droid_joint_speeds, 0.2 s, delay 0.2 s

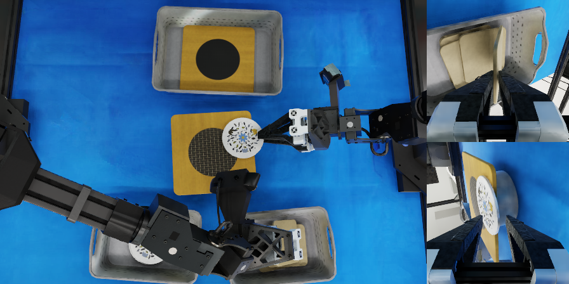R joints -4 7 68 -2 -53 90, 14 -105 66, 2 92 -39, -2 -39 -92, 27. L joints -23 36 -12 26 36 -133, -188 -112 89, 4 -59 -81, 3 -81 59, 4. Camera -156 6 786, 21 -1 -98, 0 -100 1

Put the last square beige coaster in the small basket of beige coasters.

[0.00, 0.00, 0.00, 0.00, 0.00, 0.00, 0.52, 0.00, 0.01, -0.04, -0.02, 0.05, 0.01, 0.51]
